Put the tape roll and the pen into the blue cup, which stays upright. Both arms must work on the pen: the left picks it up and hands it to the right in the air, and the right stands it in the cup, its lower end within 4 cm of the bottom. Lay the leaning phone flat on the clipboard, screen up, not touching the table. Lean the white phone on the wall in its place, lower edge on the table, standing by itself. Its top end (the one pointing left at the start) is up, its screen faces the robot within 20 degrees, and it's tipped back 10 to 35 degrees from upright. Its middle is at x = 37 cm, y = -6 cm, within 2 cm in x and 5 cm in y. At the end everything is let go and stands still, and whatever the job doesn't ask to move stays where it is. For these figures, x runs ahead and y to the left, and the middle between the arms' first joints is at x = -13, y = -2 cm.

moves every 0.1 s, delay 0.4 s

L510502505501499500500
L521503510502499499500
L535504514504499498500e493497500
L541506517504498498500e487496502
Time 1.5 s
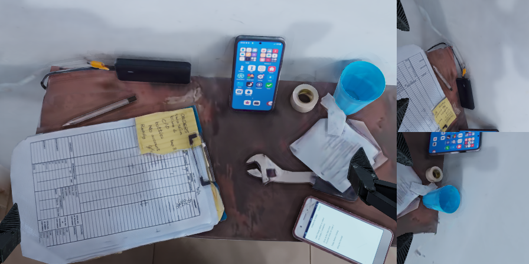C572 R569660299494560580600499508095e589645178 L429657282527557577594503466095e430621150

L553509517504499497500
L558508521505499496500
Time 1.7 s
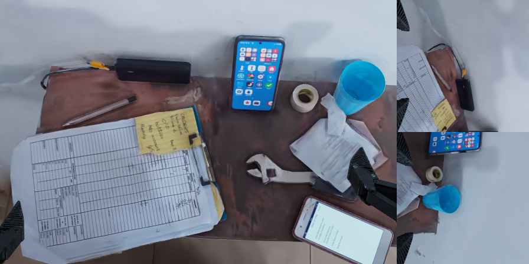C572 R569660299494560580600499508095e589645178 L432657284526556579594503467095e430621151

L562507523505499495500e487520522
L561508524506499496500e485524528
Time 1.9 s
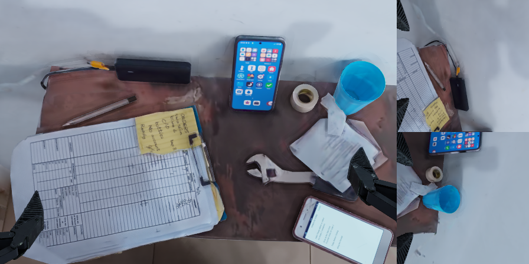C572 R569660299494560580600499508095e589645178 L437658287523554581595504470095e429622151

L562509523506500497500
L562509522505499497500
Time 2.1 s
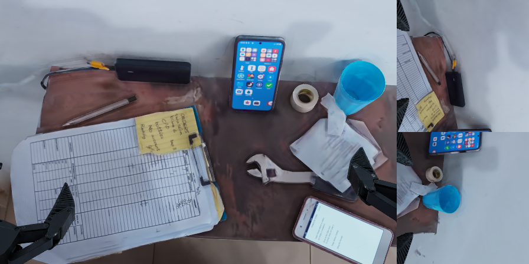C572 R569660299494560580600499508095e589645178 L446660291522551583596504472095e427623153

L562507524506499496500
L561506524506499496500e516531537
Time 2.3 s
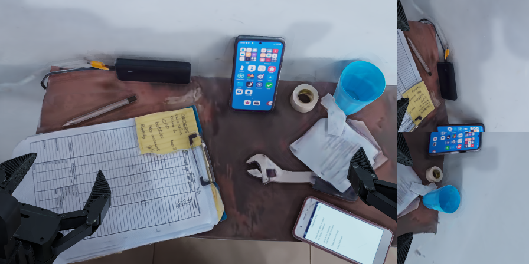C572 R569660299494560580600499508095e589645178 L460662297521546587597503475095e425629159

L559508524505498497500e518528538
L559507525506499497500
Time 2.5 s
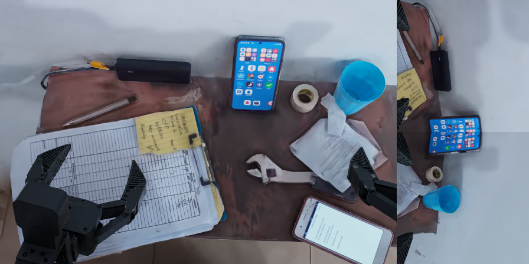C572 R569660299494560580600499508095e589645178 L471664301519542588597504477095e427635165

L559508525506498497500
L557510524506498498500
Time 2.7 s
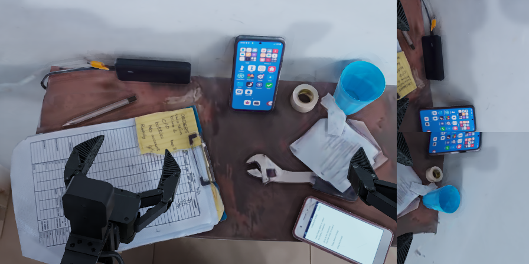C572 R569660299494560580600499508095e589645178 L480665304519539590598502479095e430640170

L553509522505499498500e521515539
L546510520504498498500e515512540
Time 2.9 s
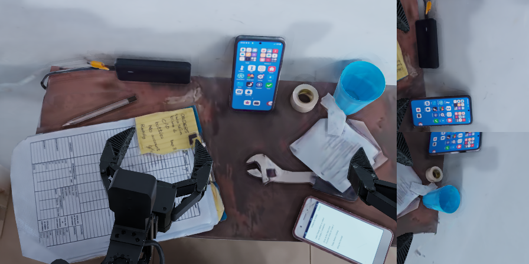C572 R569660299494560580600499508095e589645178 L494667310517534592598501481095e436647179

L537506517505499499500
L532506513503500499500
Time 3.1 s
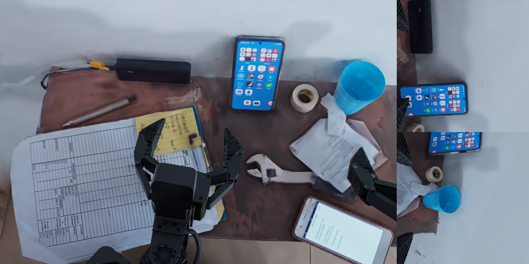C572 R569660299494560580600499508095e589645178 L502669314516531594599500483095e442650183

L516504507e505503517
L506500503e497502511
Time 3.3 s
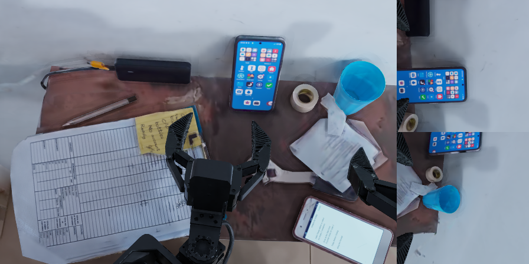C572 R569660299494560580600499508095e589645178 L514671319514526595599499486095e448653192

L501499501
hold
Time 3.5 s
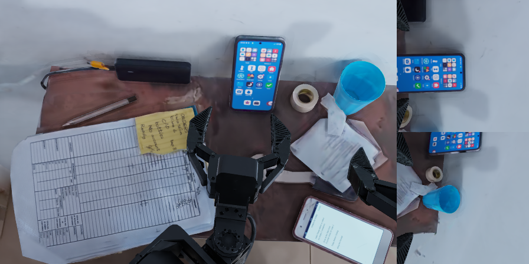C572 R569660299494560580600499508095e589645178 L521673321514524596599499486095e451654197

hold
hold
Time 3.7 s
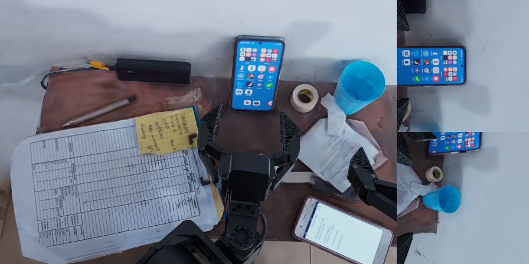C572 R569660299494560580600499508095e589645178 L522673322514524596599498486095e451654199

hold
hold
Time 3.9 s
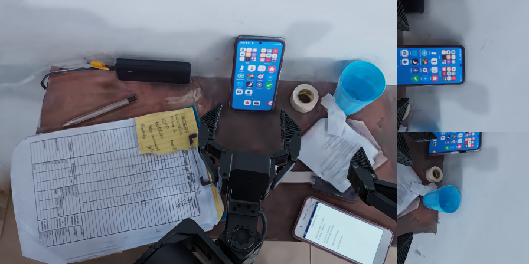C572 R569660299494560580600499508095e589645178 L522673321514524596599498486095e451654199

hold
L501502508503498500500
L502504515505496500500
L504506521505495500500e505502528
Re517493499 L505506525506495500500e505502535
Re522490498 L505503525506498501500
R504504499 L504504521503499500500
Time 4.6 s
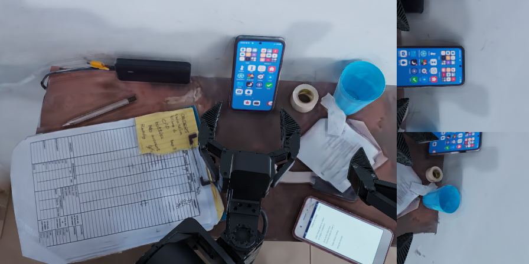C572 R569660299494560580600499508095e589645178 L522673323512521597599499488095e452654201

R500501499 L502501515
L500500512e493499523
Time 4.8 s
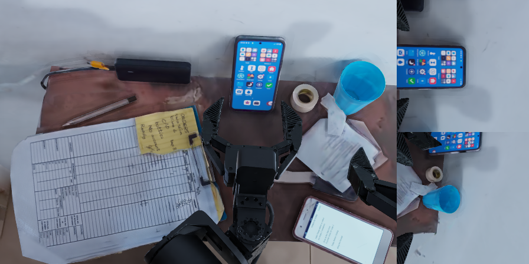C572 R568659300493559581600501508095e591644178 L523675329507516598600499493095e454655207

Re518491499 L501499506500500500460e490499519
Re517491499 L502496504501501501460
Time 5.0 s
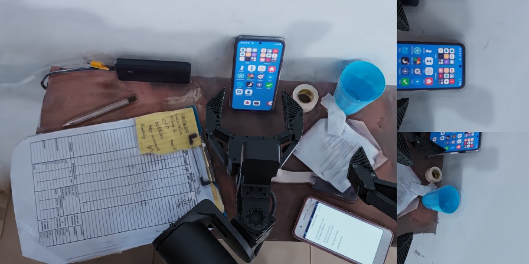C572 R570660299494560580600499509095e593643178 L524676333507514599600499493095e455655212

R502502499 L502499500500500500460
L500500500500500500460
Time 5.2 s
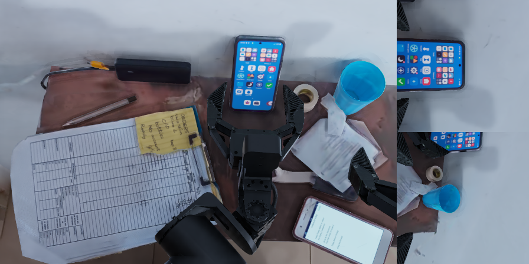C572 R569660299493560580600499509095e594642177 L524677335506515599600498495095e455655215

R499498501 L500499500500500500460
R500498501 L500499500500500500460
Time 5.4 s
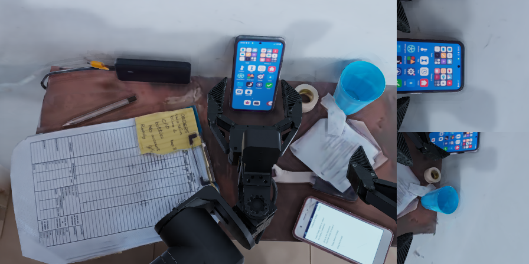C572 R569660299494560580600499509095e596641177 L524676336506514599600499494081e454655218

L499494496
L497489492
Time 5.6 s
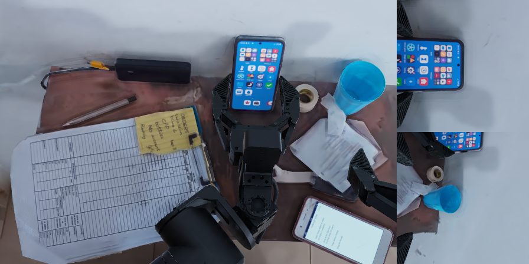C572 R569660299494560580600499509095e596641177 L524676336506514599600499494081e454655218

L494483486498503502490e472499502
Re514492499 L491480482495506504490e462498504
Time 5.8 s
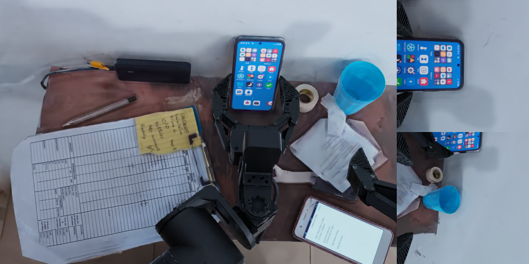C572 R569659299493560580600500509095e597641177 L524676336506514599600499494081e454655218

Re516491499 L486472479494510506490
R501503499 L482470475492511507490
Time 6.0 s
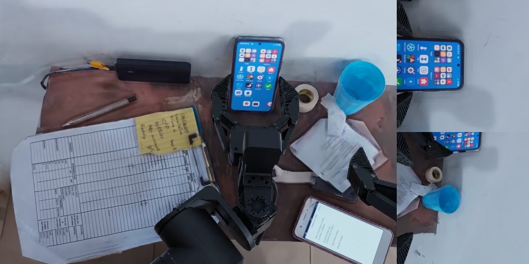C572 R569659299493559580600499509095e597641177 L523675335506514599600499494081e452655217

L475474472489514509490
L472476471487516510490
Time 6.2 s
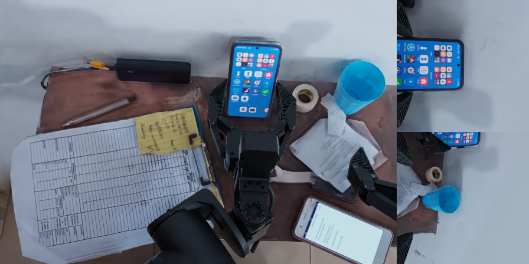C572 R569659299493559580600500508095e598640177 L522674331508519598600501491081e447654217

L468480472488516512490
Re511493500 L468484472488517512490
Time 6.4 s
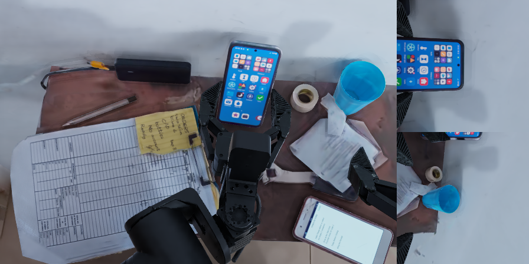C572 R569659299494560580600499509095e600639177 L519669327515526596598506483081e438653218

R494503503498500500460e508500514 L467491473487516512490
R489506506495499499460 L466494475487515512490
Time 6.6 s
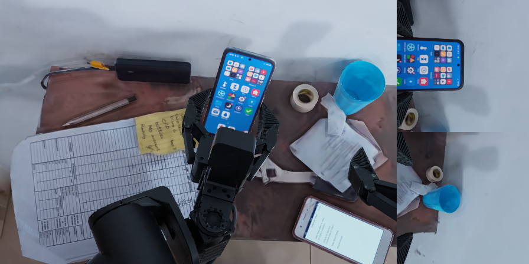C572 R569660299493560580600499509095e600639177 L512666318525540588594513468081e427650218

R482503514495499499460 L466501476487516513490
R479501520495499500460 L467504477488516512490e465470534
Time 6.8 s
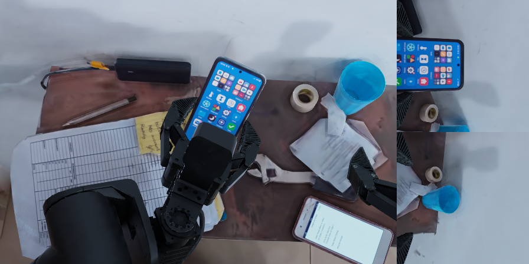C572 R569659299493559580600500508095e601639177 L508665313531550581589516457081e422648219

R472502523494498501465e499508558 L466512480487515513490
R470503525493499500476e506499561 L466519481486515515490
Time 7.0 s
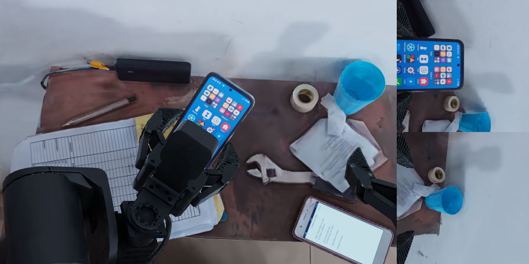C572 R568662299494563578600499509083e602639180 L502666305536562570580518443081e418646222

R473508523491498498487 L471524482486517514490e465449534
R472508524491498498500 L473527483486517514490e473450532
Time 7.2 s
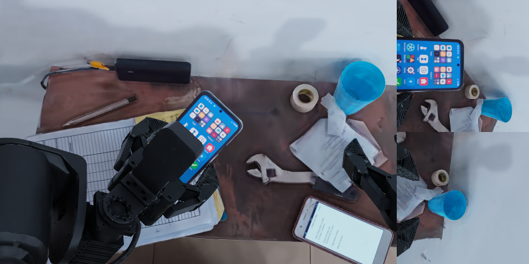C572 R563664301494568573599499510049e599643192 L495667297539574555567517428081e413641229

R476510525491499499500e502488552 L476529486487515513490
R478513524491499500500e506483547 L481531489488514511490
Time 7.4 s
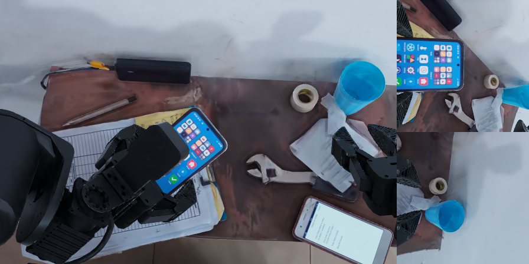C572 R557666306493572569599500510029e599645203 L489672292537583542557515419081e404632237

R491516521492499497500 L485528491491511509490
R493516519493499498500 L489524493493509507490
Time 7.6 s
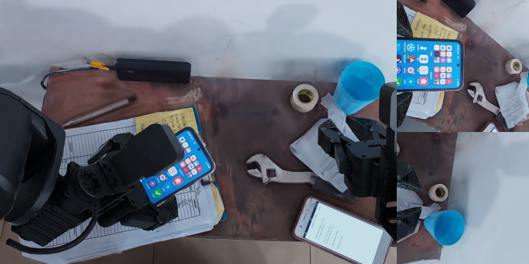C572 R553668309493576565599499512026e599644212 L485676288534589531547512413081e400625242

R495514516494500499500e503486526 L494518495496505504490e498484511
R496512513495500499500e507484522 L495513498498503502490e497485508
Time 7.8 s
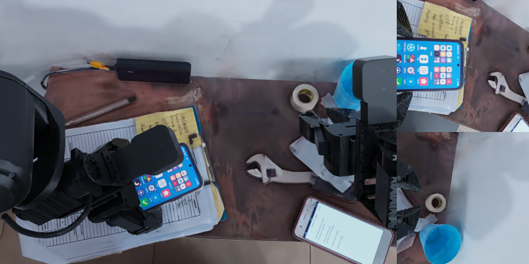C572 R547671313491580559599501513025e599642221 L480683285529594518537507407081e398618247

R504506508497500498500 L496507500
R503501504 L498502501
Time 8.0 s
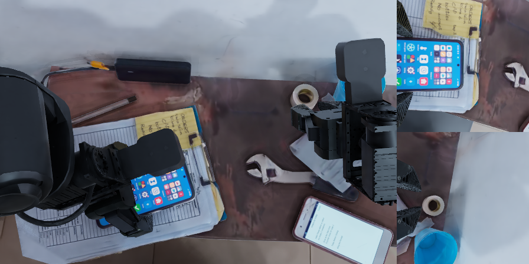C572 R546674317492584554599500514025e599640228 L478689284524597510529503404081e398615250

R503499502
R502500500
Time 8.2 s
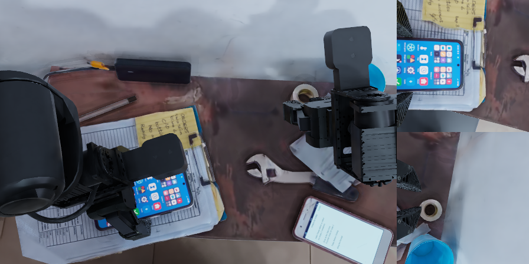C572 R544678320492586550599500515025e599637234 L477693282522597507526501403081e398612252

R502500500
R502500500
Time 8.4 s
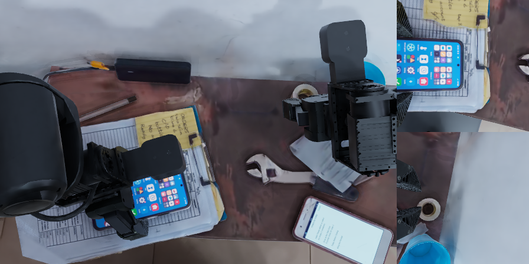C572 R544679321492587549599500515025e600636235 L476694282521597506525501403081e398611252

R502500500
hold
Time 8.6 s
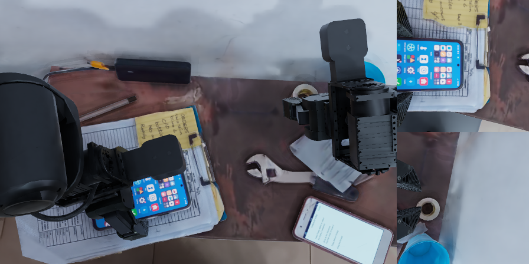C572 R544679321493587549599500515025e600636235 L476694282521597506525501403081e398611252

hold
hold
hold
